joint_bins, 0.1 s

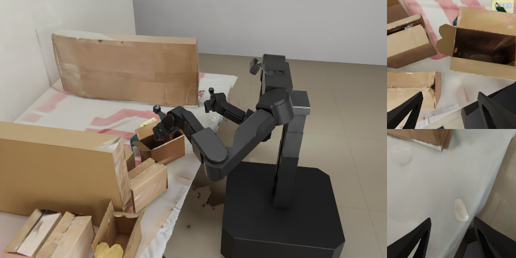R joints -2 -4 -10 -110 28 -49 86, 319 -353 81, 28 -51 -81, -90 -43 -4, 61. L joints 69 -51 -70 109 76 21 -66, 483 194 269, 45 -29 -85, -54 -84 0, 78. Camera 144 1502 1220, 12 -82 -56, -99 -15 0

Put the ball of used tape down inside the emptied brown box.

133 132 126 130 113 135 115 156 128 128 128 128 128 128 128 204
